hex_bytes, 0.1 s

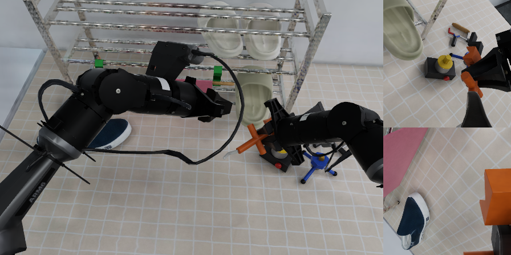R 158 549 369, -46 79 41, 44 61 -66, 13. L 47 417 350, 74 58 35, 63 -41 -66, 37. Camera 764, 0 81 58, 100 0 0

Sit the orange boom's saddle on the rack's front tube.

7FA7207D78AA7FD7CDFFF8008008008008008009EB
